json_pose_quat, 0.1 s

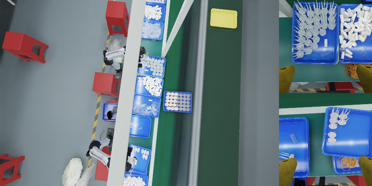R 277 -447 306, 49 -1 -87, -2 -100 0, 94. L 275 445 294, 45 -2 -89, 0 -100 2, 94. Camera 303 -4 1453, -1 11 -99, 99 12 0
{"right": {"position": [0.277, -0.447, 0.306], "rotation": [0.001, 0.968, -0.008, 0.251], "gripper": 0.094}, "left": {"position": [0.275, 0.445, 0.294], "rotation": [0.009, 0.973, 0.003, 0.229], "gripper": 0.094}}

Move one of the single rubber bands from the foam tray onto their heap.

{"left": {"position": [0.275, 0.437, 0.288], "rotation": [0.008, 0.974, 0.004, 0.228], "gripper": 0.054}}
